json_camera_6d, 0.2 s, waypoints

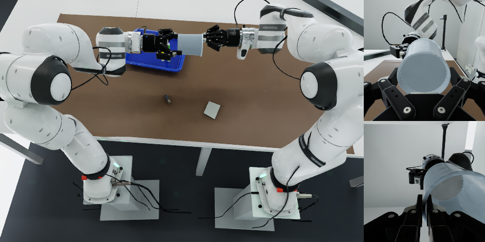R 76 -354 1030, -100 -1 -2, 0 89 -45, 8. L 3 -317 1011, 100 4 0, -3 90 -44, 88. Camera 1073, 1 -44 -90
{"right": {"position": [0.076, -0.354, 1.030], "rotation": [-0.017, 0.447, 0.895, 0.001, 0.895, -0.447], "gripper": 0.008}, "left": {"position": [0.003, -0.317, 1.011], "rotation": [0.021, -0.442, -0.897, -0.033, 0.896, -0.443], "gripper": 0.088}}

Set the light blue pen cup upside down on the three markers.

{"right": {"position": [0.076, -0.354, 1.030], "rotation": [-0.017, 0.447, 0.895, 0.001, 0.895, -0.447], "gripper": 0.000}, "left": {"position": [0.002, -0.315, 1.011], "rotation": [0.025, -0.445, -0.895, -0.035, 0.895, -0.446], "gripper": 0.087}}
